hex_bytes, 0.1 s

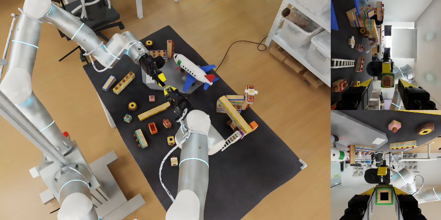R 16 1064 732, -57 0 82, -82 -1 -57, 31. L -10 1068 779, 57 1 -82, 0 -100 0, 45. Camera 1260, 0 87 50, 100 0 0

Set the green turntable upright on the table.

800800800800800800FF98027FB86380080080074B
